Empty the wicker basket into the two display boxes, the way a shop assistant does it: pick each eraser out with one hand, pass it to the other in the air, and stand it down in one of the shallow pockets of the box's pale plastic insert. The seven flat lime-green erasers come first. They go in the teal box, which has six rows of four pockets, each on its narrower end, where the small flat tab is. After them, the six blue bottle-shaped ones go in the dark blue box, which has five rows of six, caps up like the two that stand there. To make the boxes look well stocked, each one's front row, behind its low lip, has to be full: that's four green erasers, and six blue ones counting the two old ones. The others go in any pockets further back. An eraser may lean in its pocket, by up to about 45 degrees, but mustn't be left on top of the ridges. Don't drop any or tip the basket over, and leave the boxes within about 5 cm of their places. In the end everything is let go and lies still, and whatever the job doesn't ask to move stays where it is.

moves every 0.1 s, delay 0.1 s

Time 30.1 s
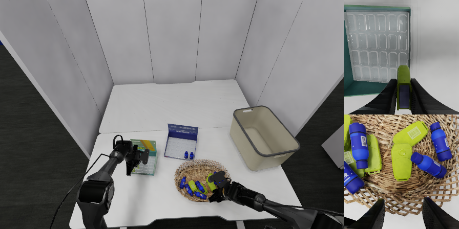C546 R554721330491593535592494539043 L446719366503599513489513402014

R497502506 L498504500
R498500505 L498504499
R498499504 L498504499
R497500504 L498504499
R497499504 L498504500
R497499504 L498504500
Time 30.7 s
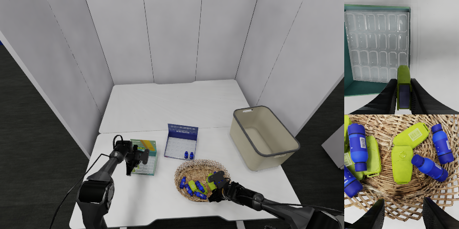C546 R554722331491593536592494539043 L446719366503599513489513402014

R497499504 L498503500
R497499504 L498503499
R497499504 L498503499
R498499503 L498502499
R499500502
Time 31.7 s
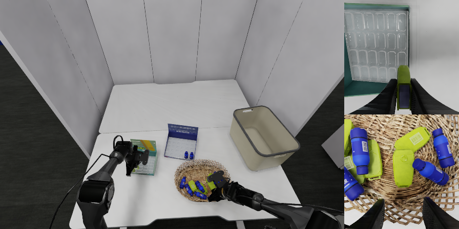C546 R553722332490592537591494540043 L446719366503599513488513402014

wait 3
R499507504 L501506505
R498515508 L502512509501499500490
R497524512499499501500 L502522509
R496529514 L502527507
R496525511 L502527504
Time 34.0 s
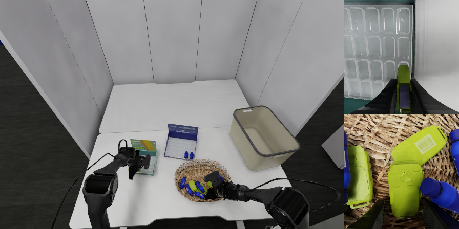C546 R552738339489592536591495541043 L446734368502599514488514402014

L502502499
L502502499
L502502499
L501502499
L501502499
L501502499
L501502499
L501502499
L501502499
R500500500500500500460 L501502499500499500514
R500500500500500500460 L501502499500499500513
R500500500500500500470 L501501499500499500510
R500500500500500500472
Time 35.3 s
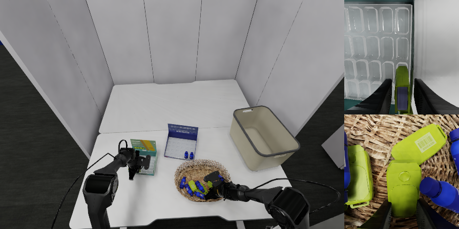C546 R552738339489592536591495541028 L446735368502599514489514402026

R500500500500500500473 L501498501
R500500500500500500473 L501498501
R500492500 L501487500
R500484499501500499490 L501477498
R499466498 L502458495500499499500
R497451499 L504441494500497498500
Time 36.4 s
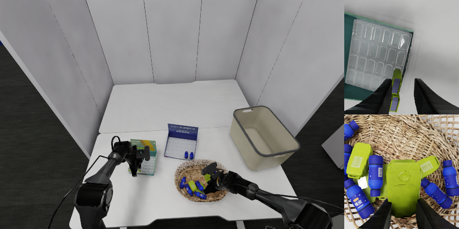C546 R544716341480592535583497555028 L454715364517598513517510402026

R437474516511459507490 L539470483485465472500
R435475516515459508490 L540471481482467472500
R433473518518460509490 L540471481480468471500
R439474517519465508490 L540470481478470472523
R445476516519470507490 L539469481476471472523
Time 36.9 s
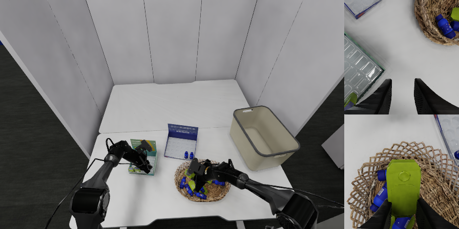C546 R521708347455585528542492590028 L468706359546589509560477423031

R460486512515479506490 L539469481474473472512
R471494509512486505490 L539468481472475472500
R482499506507493503490 L537470483474479475500
R488500504505496503490 L534472485475483478500
R492498502503499502490 L530481488482490483500
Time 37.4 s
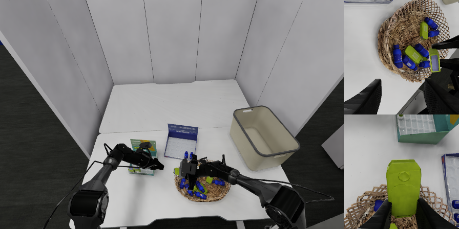C546 R509707350444578528519480596028 L482698354571571504567434466048

R494496502502499502490 L530489489487496487500
R495496501 L524495492493500492500
R496497500 L518499494496501495500
R496496500 L511498497498501497500
R496496500 L506496498
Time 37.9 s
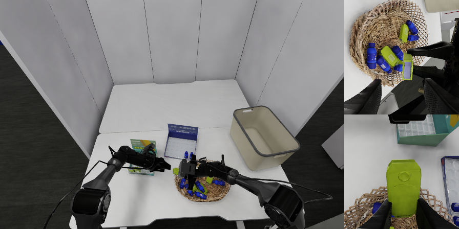C546 R508707351443577528519479596028 L490697352579562500561423481048

R496496500 L504495499
R496496500 L504495500
R496496501 L504495500
R497496501 L504495499
R498497501 L504494499
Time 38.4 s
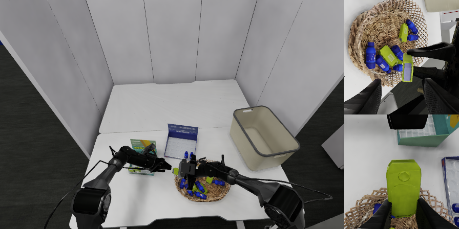C546 R508707350443577528519479596028 L491697351579562499561422482048

R498497501 L503494499
R498497501 L503494499
R498497501 L503494499
R498497501 L503494499
R498497501 L503494499
R498497501 L503495499
R499498502 L503495499
R499498502 L502496499
R499498502 L502496499
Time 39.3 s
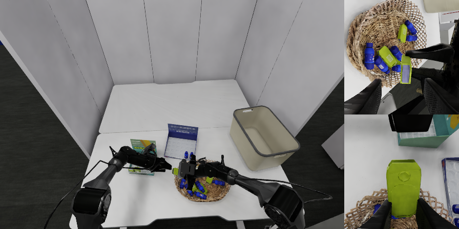C546 R507707350442577528519479596028 L491697352579561500560422482048

R499498502 L501496499
R499498502 L501496499
R499498502 L501496499
R500498501 L501496499
L502496499
L501497499
L501497499
L501497500
L501497499
L510502499502503499500
L518507498504504499500
L523511499504504499500
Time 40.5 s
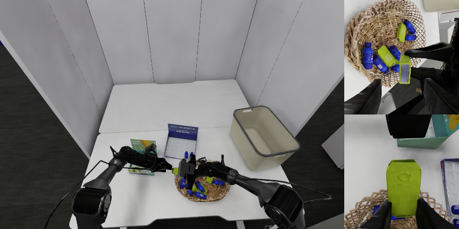C546 R507707351442576528519478596027 L493697351580560499559422481048

L522515501504502500500
L517515502
L513514502
L508510502
L505508501
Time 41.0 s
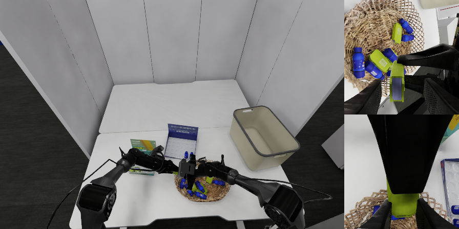C546 R507707351442576528519478596027 L501700351580560498558422477048

L503506501
L501506501
L500505501
L499505501
L499505501
L499504501
L500504501
L499504501
L499504501
L499504501
L500504501
L499504501
L500504501
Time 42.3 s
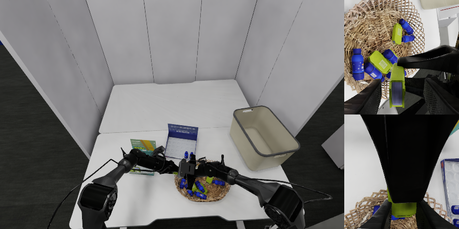C546 R507707351442576528519478596027 L502701351580560498558422477048

L500504501
L500503501
L500503501
L500503501
L500503501
L500503501
L500502501
L500502500
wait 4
L500500500500500500460
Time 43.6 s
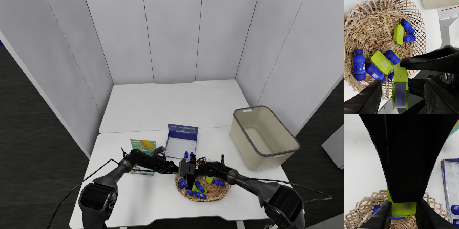C546 R507707351442576528519478596027 L502702351580560499558422477048

L500500500500500500460
L500500500500500500466
L500500500500501499485
L500499500500501499487
L500499499500501499487
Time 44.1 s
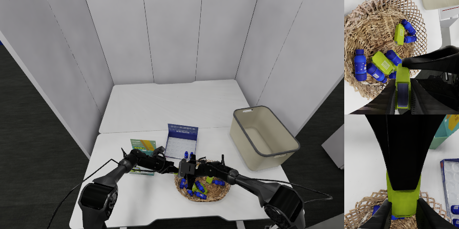C546 R507706351442576529519478596027 L501702351580560499559422476014

L500499499499501500487
R499501500500500500517
R500501500500500500517
R500501500500500500515
L501497500
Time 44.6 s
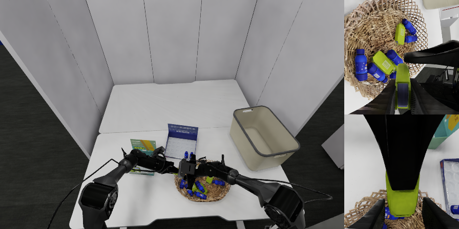C546 R507706351442576529519478596042 L501703351579561499559423477014

L501497500
L500498500
hold
R506492496 L491492500
R513484493 L482486500
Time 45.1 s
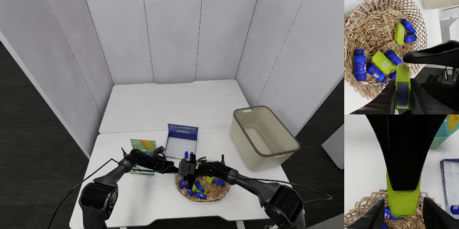C546 R507706351442576529519478596043 L501702351580560498558422477014

R524483492492509501500 L468485504509506505490
R535488494483518501500 L457486508518511511490
R539501499475529500500 L455494511527519517490
R539510503471535500500 L456502512531524522490
R536512507471539500500 L458507513531528525490
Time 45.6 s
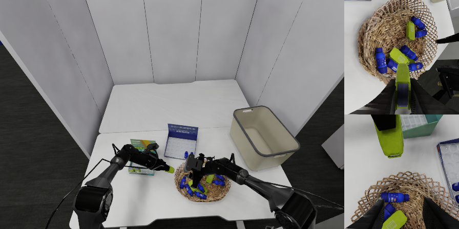C546 R517701349446580527538495592043 L489699353572569499562435457014

R535512509471541500500 L458509514531529526490
R534514510472542498500 L458510515529531527490
R535516510473542497500 L457510516527532528490
R535516509475543495500 L457509519525533528490
R536515509476544494500 L457510519523534529490
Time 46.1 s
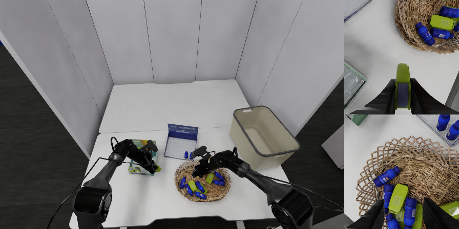C546 R530706352461590521581523554043 L474704357544590503549479415014

R536515509478545493500 L459511520519536529490
R536515509480546492500 L459513520517536530490
R536515508482547491500 L462517520513533528490
R536515508483547489500 L466521519510530525490
R533516508486543489500 L478524516507520517490
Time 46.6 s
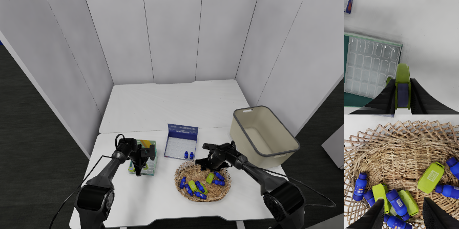C546 R542711355480597512597521489043 L458710361511599509504509400014

R530517507488538489500 L488526513505512509490
R522522505492526492500 L495522508503505504490
R515526503495516494500 L498517506502502502490
R509523501497508496500 L498509504
R507520500498504497500 L498504503
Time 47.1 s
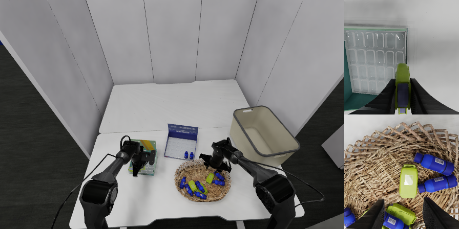C546 R549717357494600505586508449043 L455719364503599511490512401014

R506513500499502498500 L498502502
R506509499 L498502502
R506506499 L498502502
R506505499 L498502502
R506505499 L498502502
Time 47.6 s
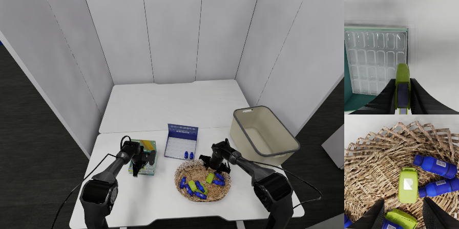C546 R549720357494600505585508448043 L455719364503599512489512401014

R506505499 L498502502
R506505499 L498501501
R506505499
R506505499
R506504499
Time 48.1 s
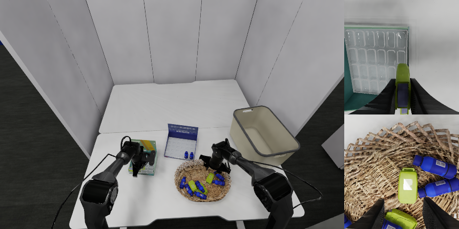C546 R550721357495600505585507448043 L454720365502599513489513401014

R504503499
R502502499
hold
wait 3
R500509501 L501506505
R500517501 L501513510502500499490
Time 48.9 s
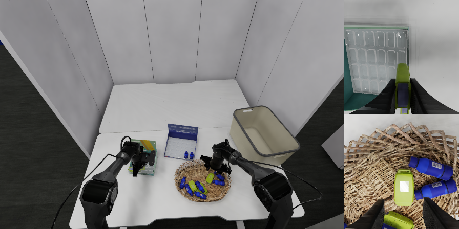C546 R551722357496600505585506447043 L454720365502599513489513401014

R500528502 L501523510
R500534502 L500529508
R499528502 L500529504
R499520502 L499526502
R499511502 L500519501
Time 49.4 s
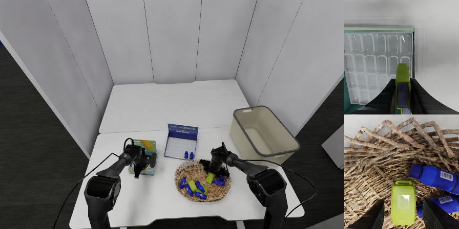C546 R551733357496600504585505447043 L454729367502599514487515402014

R500507501 L500515500
R500505500 L500511500
R500505500 L499509500
R500506501 L499507500
R500507501 L499505500
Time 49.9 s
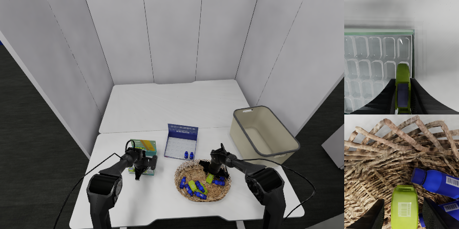C546 R551735357496600504585506447043 L454734367502599515487515402014

R500507500 L500504500
R500507500 L500503499
R500505500 L500502499
R500504500 L499502500
R500502500 L499502500
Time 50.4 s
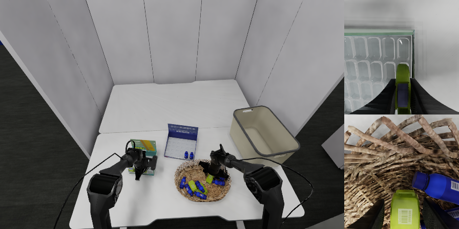C546 R551738357496600504585506447043 L454735367502599515487515402014

L499502499
L500502499
L499502499
L499502499
L499502500
L500502499
hold
L500502499
L499502499
L499502500
L499502500
L500502499
R500500500500500499460 L500502499499499500514
R500500500500500499460 L500502500499499500513
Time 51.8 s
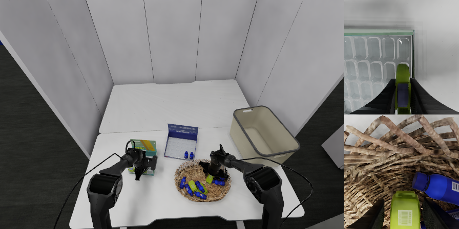C546 R551738357496600505585506447037 L454735367502599515487515402015

R500500500500500500470 L500502499499499500510
R500500500500500500471
R499500500500499500472
R500500500500499500472
R499489499 L499491499
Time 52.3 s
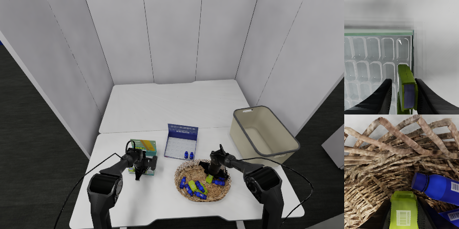C546 R551738358496600505584506447029 L454735367502599515487515402026

R498478499 L499480498
R496457498 L500462495
R494439498 L501445493501500500500
R473434494497504512490 L515439482506510500500
R454437487493508524490 L530441471511521500500
R435451481487512535490 L544449462516531501500
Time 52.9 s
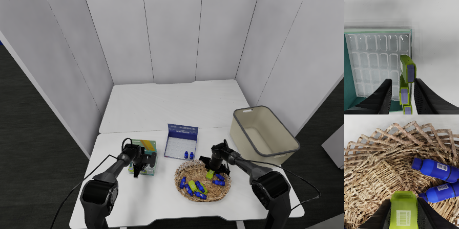C546 R548722357492600503583508445029 L457719364503598519483519403026

R426460478484513541490 L549456457518536501500
R422465478481513543490 L550460458520538500500
R422465480479513543490 L550460461523538499500
R429469480479511538490 L551459462524538498523
R437473481479509534490 L551459461524538497523
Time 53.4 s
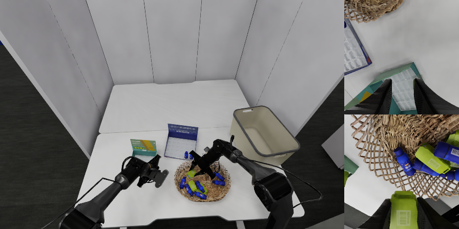C546 R520709349442581489558531425029 L476702346518591537440540430031

R451483484484506525490 L546463466522534496512
R462491487488504519490 L542468470520530496500
R477498491493501512490 L533482482515521496500
R487502495497500507490 L527493492511514497500
R493501497500500504490 L517500501507508498500
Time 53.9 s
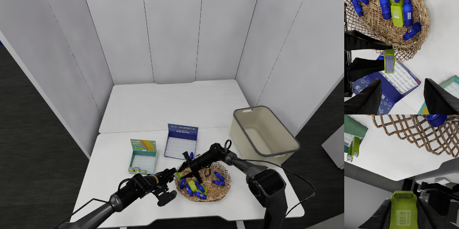C546 R505706345422560481542528414029 L493692334540579547422556472048

R494498498 L511502504504504499500
R495496498 L506503504
R495495498 L504502502
R495495498 L502500500
R495495498
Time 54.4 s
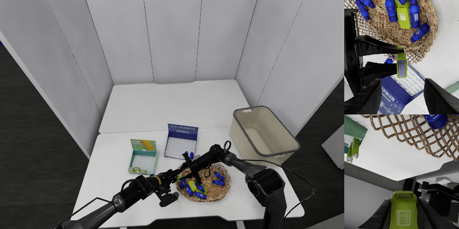C546 R505707345421559482541529414028 L496693335542577548421557478048

R495495498
R495494498 L502499500
R495495498 L502499500
R495495498 L502499501
R496496498
R496496498
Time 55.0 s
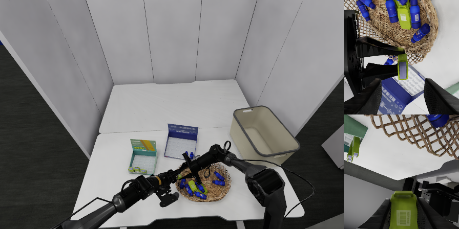C546 R504707344421559482541529414028 L496693335543577548421558479048

R497496498
R497496498
R497496498
R497496498
R497496498
R497496498
R497497498
R498497499
R499498499
hold
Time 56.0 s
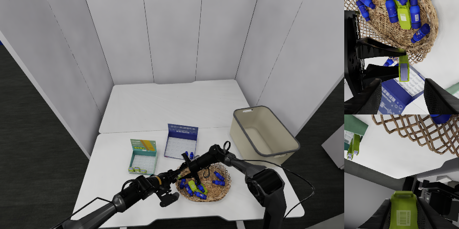C546 R503707344420558482541529414028 L496693335543577548421557479048

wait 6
L504508505
L508516510498500500500
L511521513
L511522514
L509517512
L507513510
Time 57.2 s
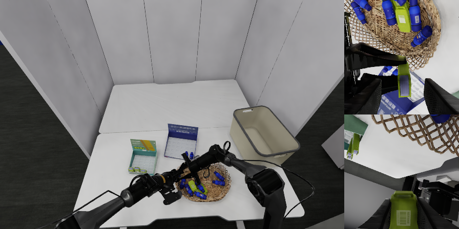C546 R503707344420558482541529414028 L500700338543578546420556480048

L504508506
L502505504
L501502503
L500501502
hold
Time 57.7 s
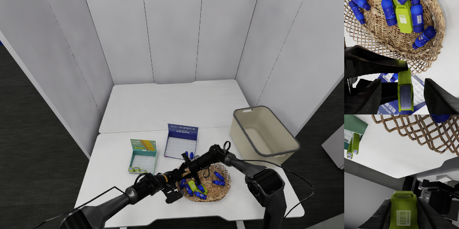C546 R503706344420558482541529414028 L502703340543577546420556480048

hold
hold
L499500501499498499460
L499500500499499499460
L499500500499499499466
L500499500500499499486
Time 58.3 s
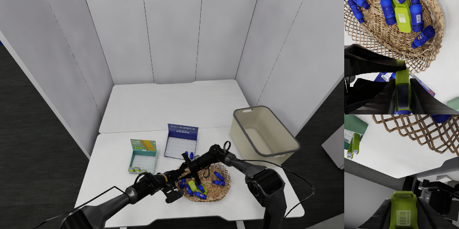C546 R504706344420558482541530414028 L501703341543578546420556479015

L501499500500500499487
L501499500500500499487
L501499500500500499487
R500500500500500500517
R500500500500499500517
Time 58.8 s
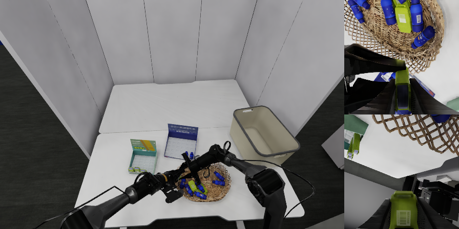C546 R504706344420558482541530414029 L501703341543578546421557478014

R500500500500499500515
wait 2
R500501502
R500501502
R509495504 L495491495
R518489505 L490483490
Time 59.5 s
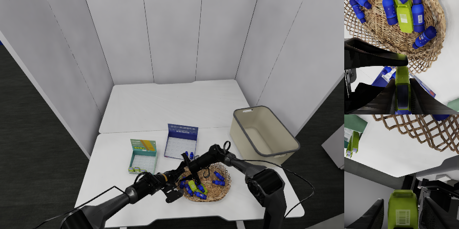C546 R503706344420557481542530414044 L502703341543577546421557478014

R528489504507493495500 L475484495493490502490
R534491504515487491500 L461489502487481503490
R532500501522479486500 L451503516479470504490
R527507498527473483500 L448512526476464504490
R524512496528469481500 L448520531474461504490
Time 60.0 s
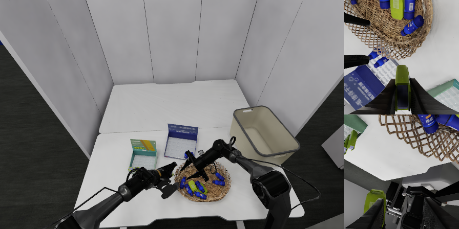C546 R513702344429567478558538428044 L491698343533583544427552455014

R522514495528467480500 L448525530473459504490
R521514494526466480500 L449526529474458504490
R521513496525466480500 L449526529474458503490
R520513497524465479500 L455528526478463503490
R520512498523464478500 L460531522481468502490
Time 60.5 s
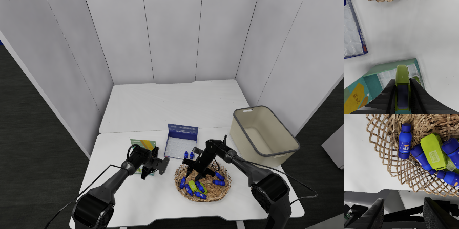C546 R520707342459589480590537478044 L471707359508596526465527410014

R519513498520467480500 L475532512487479502490
R517514499516470482500 L487531504491488501490
R512519500510480487500 L495523499495495501490
R508525500505488490500 L498516497497498500490
R506525500501494494500 L499509497
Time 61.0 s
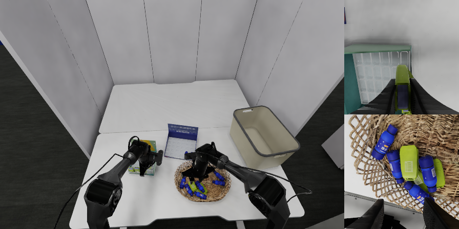C546 R525712340487598489596516523044 L464718365502599514486514402014

R504522501500497496500 L499506496
R503514503 L498504496
R502509503 L497504496
R502507503 L497504496
R502506503 L498504496
